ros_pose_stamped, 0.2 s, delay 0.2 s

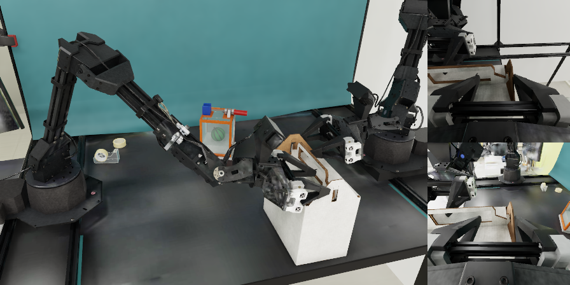R -140 -114 197, 7 98 -17, 100 -8 -1, 60. L -273 -73 195, -7 -98 -17, -100 7 1, 60. Camera -811 277 627, 84 -21 -49, -24 -97 0
right_pose: {position: {x: -0.1401, y: -0.1140, z: 0.1969}, orientation: {x: -0.565, y: -0.517, z: -0.468, w: 0.441}}
right_gripper: {position: 0.0595}
left_pose: {position: {x: -0.2728, y: -0.0725, z: 0.1952}, orientation: {x: 0.523, y: -0.557, z: 0.436, w: 0.476}}
left_gripper: {position: 0.0602}

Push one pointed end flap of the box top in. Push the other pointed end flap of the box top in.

right_pose: {position: {x: -0.1589, y: -0.1160, z: 0.1929}, orientation: {x: -0.559, y: -0.525, z: -0.468, w: 0.439}}
right_gripper: {position: 0.0610}
left_pose: {position: {x: -0.2557, y: -0.0700, z: 0.1924}, orientation: {x: 0.524, y: -0.558, z: 0.435, w: 0.474}}
left_gripper: {position: 0.0610}
